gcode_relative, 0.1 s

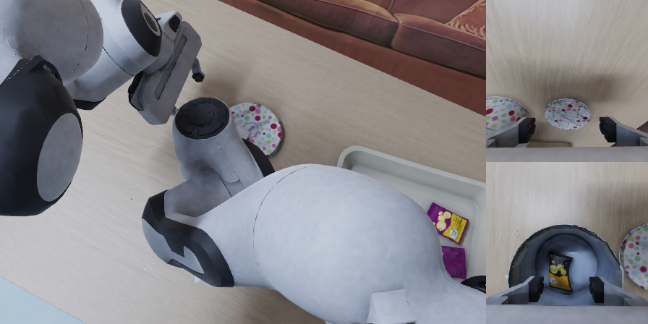R 424 156 77, 0 0 -100, 100 0 0, 54. L 587 293 95, 7 -51 -85, 99 15 0, 78. Camera 173 -25 873, 38 19 -90, 44 -90 0

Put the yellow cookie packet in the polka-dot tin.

T1 G91 G1 X-0.3 Y0.1 Z4.1 A0.0 B0.0 C0.0 S56.3
T2 G91 G1 X0.0 Y0.0 Z0.0 A0.0 B0.0 C0.0 S77.5
